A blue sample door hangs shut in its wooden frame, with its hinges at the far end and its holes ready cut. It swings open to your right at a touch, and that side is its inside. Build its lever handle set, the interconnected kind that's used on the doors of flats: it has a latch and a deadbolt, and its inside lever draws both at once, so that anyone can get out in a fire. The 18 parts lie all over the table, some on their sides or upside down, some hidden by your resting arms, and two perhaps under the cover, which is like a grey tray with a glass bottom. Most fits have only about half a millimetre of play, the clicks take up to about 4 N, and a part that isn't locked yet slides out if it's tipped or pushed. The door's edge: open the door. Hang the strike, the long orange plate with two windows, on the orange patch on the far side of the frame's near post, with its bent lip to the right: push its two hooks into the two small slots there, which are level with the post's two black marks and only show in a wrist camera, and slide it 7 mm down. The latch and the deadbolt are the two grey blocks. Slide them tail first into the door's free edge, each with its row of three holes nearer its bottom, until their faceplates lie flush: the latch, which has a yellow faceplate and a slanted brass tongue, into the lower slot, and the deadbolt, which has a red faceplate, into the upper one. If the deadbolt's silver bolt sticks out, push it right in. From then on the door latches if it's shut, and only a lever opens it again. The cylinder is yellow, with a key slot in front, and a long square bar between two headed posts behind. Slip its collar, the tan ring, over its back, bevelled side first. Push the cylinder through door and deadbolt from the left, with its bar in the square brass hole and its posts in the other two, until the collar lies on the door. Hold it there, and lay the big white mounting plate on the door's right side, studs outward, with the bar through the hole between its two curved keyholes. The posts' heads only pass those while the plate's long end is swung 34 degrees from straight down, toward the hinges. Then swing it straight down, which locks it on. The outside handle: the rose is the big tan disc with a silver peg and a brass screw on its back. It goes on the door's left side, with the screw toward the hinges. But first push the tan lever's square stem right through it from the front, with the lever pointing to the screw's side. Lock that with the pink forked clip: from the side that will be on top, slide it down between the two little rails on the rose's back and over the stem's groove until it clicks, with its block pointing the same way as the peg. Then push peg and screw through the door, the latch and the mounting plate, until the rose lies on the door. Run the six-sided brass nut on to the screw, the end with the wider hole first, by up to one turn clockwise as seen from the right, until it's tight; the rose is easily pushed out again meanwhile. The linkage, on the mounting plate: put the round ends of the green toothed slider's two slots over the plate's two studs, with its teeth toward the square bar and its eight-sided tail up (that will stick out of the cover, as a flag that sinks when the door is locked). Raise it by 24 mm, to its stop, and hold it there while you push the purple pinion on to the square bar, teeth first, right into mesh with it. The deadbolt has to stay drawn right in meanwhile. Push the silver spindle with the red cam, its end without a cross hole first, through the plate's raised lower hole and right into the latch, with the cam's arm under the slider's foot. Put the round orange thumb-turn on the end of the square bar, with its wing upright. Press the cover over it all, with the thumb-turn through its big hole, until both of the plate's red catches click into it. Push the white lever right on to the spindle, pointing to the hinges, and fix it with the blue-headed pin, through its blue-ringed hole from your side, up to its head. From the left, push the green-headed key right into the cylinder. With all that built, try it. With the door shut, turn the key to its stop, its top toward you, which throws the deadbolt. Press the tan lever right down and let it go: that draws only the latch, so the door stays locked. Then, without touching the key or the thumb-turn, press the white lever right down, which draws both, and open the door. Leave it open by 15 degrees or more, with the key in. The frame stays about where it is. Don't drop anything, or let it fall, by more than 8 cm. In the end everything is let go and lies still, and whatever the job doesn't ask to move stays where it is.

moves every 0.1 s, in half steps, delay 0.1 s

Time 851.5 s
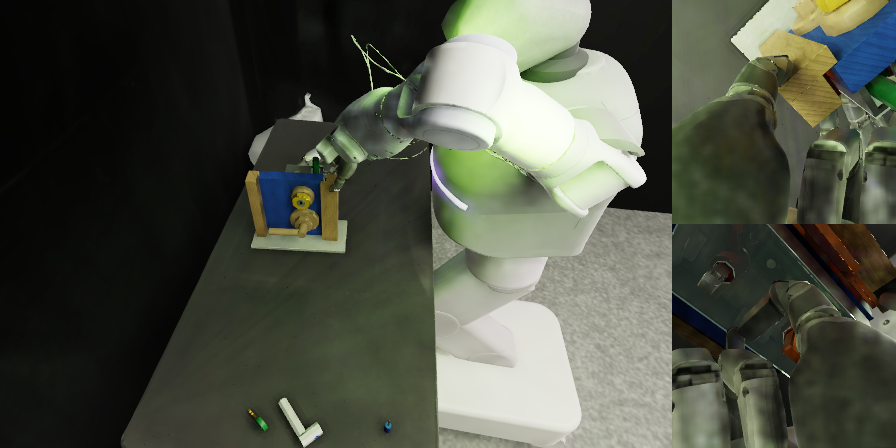C546 R480679457484537408598497481039e577639530 L496656436449585491497509600042e538558360

R500500494
R501500496
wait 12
R502500494
R502500494
R502500494
R502500492
R502500492
R502500494
R502500494
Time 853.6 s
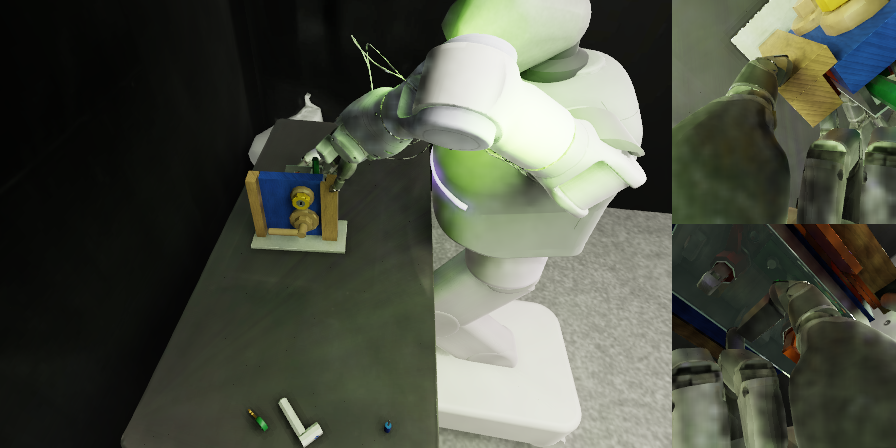C546 R479679457483537409598497481039e577639530 L496656436449585490497510600041e538558360

R502500494
R502500494
R502500494
R502500494
R502500494
R502500494
R502500494
R503500495
R503500495
R502500494
R503500497
R502500499
R503500503
R503500503
R503500505
R503500505
R503500503
hold
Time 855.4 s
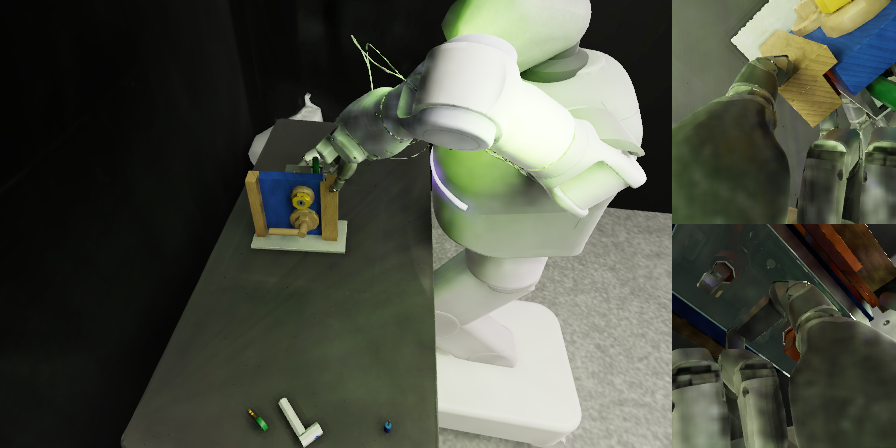C546 R479679457483537409598497481039e577639530 L496656436449585490497510600041e538558360

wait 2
R501500502
R503500505
R503500505
R502500507
R501500504
hold
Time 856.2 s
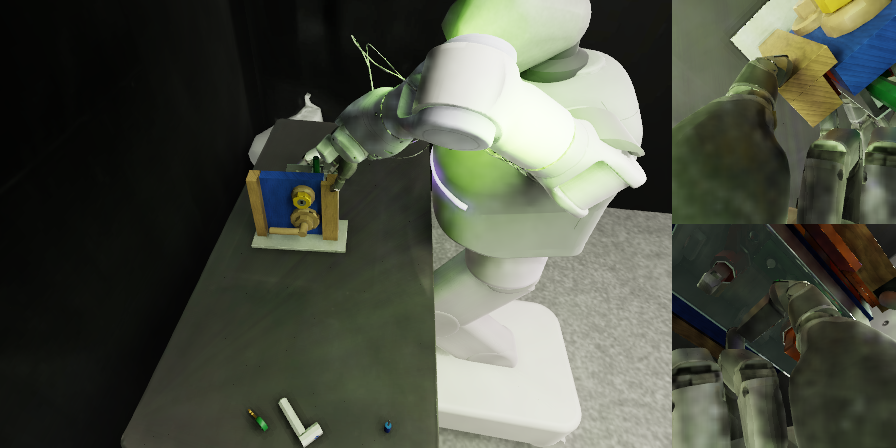C546 R480679458484537408598497482039e577638531 L496656437449585491498509600041e538558360

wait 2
R500500500
R501500496
hold
R499500496
R500500494
R500500494
